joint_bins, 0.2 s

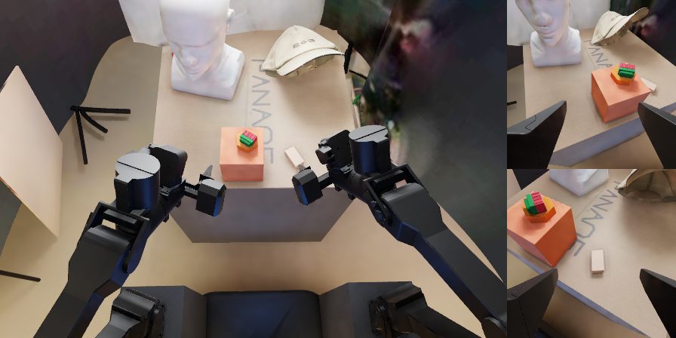R joints 21 65 42 -19 -6 -5, 303 -113 141, 65 37 -67, 49 -87 0, 81. L joints -21 46 40 -26 1 1, 271 142 197, 78 -32 -53, -38 -93 0, 69. Camera -8 24 785, 41 0 -91, -1 -100 -1

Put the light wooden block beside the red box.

done
